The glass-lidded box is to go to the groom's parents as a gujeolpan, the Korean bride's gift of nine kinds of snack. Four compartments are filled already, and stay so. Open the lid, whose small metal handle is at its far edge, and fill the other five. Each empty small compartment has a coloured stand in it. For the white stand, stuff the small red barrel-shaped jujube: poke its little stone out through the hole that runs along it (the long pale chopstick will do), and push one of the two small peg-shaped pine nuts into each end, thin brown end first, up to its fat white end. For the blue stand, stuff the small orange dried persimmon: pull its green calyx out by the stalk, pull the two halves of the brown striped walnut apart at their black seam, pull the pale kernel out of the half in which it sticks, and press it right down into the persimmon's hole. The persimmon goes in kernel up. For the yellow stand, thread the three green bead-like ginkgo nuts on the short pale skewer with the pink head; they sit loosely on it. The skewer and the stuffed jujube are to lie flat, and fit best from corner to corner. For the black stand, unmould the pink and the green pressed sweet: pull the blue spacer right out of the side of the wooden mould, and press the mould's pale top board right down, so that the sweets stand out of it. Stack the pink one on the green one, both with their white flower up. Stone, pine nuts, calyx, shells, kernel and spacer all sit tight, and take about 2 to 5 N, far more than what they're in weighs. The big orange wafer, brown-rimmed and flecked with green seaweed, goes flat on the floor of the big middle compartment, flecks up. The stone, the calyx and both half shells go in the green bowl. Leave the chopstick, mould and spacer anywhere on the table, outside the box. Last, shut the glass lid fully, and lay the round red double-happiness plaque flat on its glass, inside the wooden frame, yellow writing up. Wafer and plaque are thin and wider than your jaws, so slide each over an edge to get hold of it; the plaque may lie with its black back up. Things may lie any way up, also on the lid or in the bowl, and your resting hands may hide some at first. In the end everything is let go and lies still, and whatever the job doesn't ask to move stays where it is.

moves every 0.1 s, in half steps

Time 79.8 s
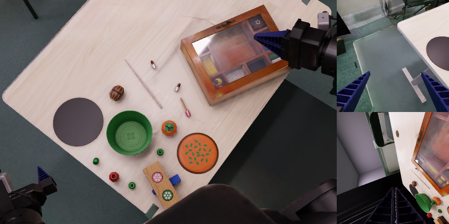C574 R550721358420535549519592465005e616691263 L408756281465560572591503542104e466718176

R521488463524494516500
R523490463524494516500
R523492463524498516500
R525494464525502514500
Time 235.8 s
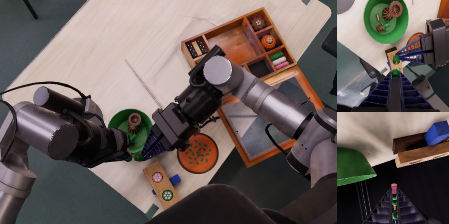C574 R484756290436549441556478420010e576703291 L477740290543590503585459533017e423681230

R503502491 L506506502
R503502497 L501496504
R503502499 L503496503
L503496503
L503496503
L503496503
L501498503
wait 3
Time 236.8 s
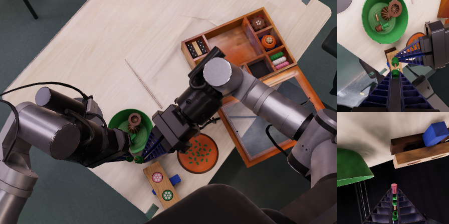C574 R484756289437549440557478421010e576703291 L478741290543590503585458533017e424682230

L502504501501500503490
L506510500
L507508498
L501506496
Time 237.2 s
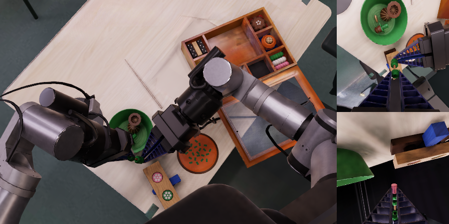C574 R484756289437549440557478421010e576703291 L479741291542591504585459532017e424682231

L503512497
L505516497
L506514496
L503514497
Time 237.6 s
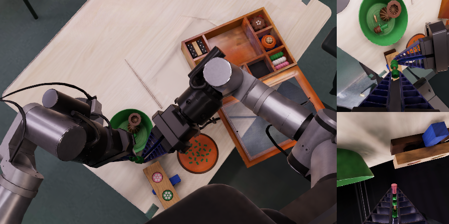C574 R484756289437550440557478421010e576703291 L480743291542591504585459532017e425683231

L505514497
L505516497
L505516497
L507514498
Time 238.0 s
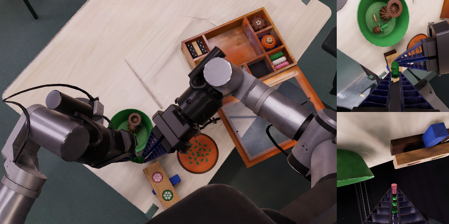C574 R484756289437550440557478421010e576703291 L480746291542591504585459532017e426684231

L503508499
L501504498
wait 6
R519492519511494497491
R541484537524486497491
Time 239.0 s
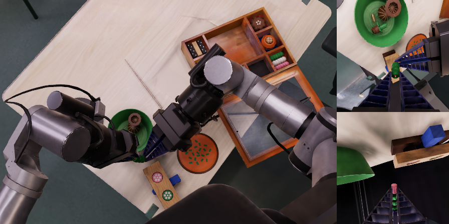C574 R486755290439553441560481422010e577701293 L482746291543590504585458532017e426684231

R568482569540476492491 L497502497
R588484592552470488491 L489506494
R599494615561468482491 L480510491497498508513
R583492612558466485491 L496502499499498502529
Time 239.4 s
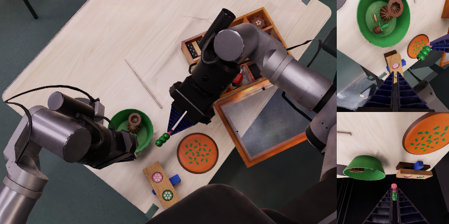C574 R503752309456577453575503434010e582690302 L481746290541591504585460533017e426684231

R577500618554466482491 L494486498500500500522
R576506622554466478491 L488472498500500500505
R568512626552466475491 L482462503
R565516629552466475491 L484462503
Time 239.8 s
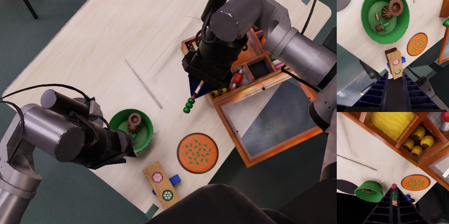C574 R518754335478595479591512459010e580680309 L478742290542591503585460533030e424682230

R557518628551468473491 L491476503
R550522628549470468491 L497490503
R533522599539476473491
R520522574530484478491
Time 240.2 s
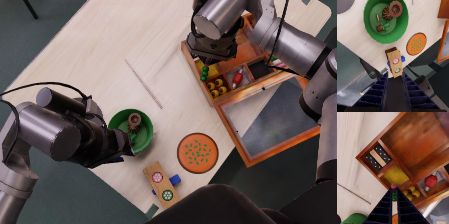C574 R526758358499600508598503480010e574676313 L478740290542591504585459533030e424681230

R515516539517492487491
R507506511506498496491
R505500504
R505500504
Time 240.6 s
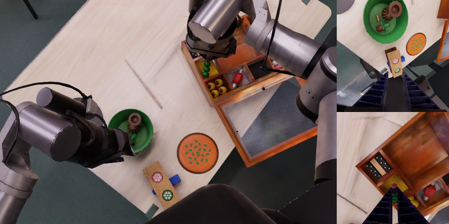C574 R526759360502599513599500483010e572677313 L478740290542591504585460533030e423681230

R506502502
R503500503
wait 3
R502512501
R500522500
R499524496
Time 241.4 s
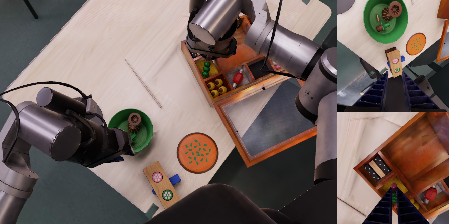C574 R527762361502599514598501482010e572677313 L478740290541591504585460533030e423681230

R499520496
R501516498
R501516496
R503518497
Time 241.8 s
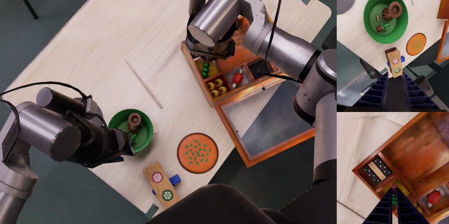C574 R526764361501599514598501482010e571678312 L478740290541591504585460533030e423681230

R504520495
R506520494
R504518493
R504514493496498499514
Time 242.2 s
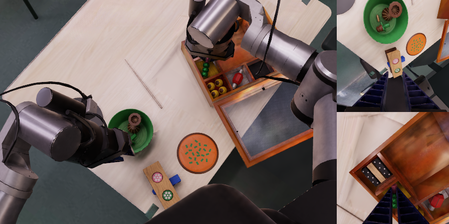C574 R526766361501599514599501483011e570679312 L478740290541591504585460533030e423681230

R504508493496498499505
R503508492
R501504496
R501504496
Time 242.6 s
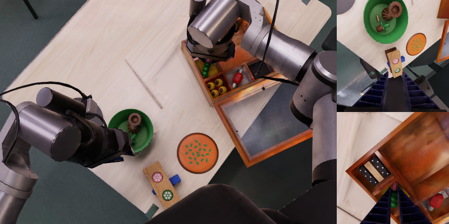C574 R527767361502599513599500483015e570679312 L478740290541591504585460533030e423681230

hold
hold
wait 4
R500474500 L497500497
R499448502 L491500495
